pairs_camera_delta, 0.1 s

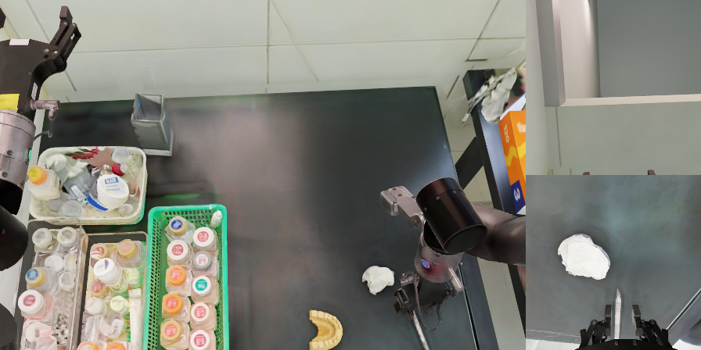R 252 215 860, 6 64 76, 96 -24 12, 25. L -265 -177 607, 0 -91 42, 100 0 0, 71. Camera 897, 0 -44 -90

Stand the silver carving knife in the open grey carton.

R: position x=-1 y=+7 z=+2 rotation rx=+0.0 ry=-0.1 rz=-0.1 grip=-1 | L: position x=+0 y=+0 z=+0 rotation rx=+0.1 ry=+0.0 rz=+0.0
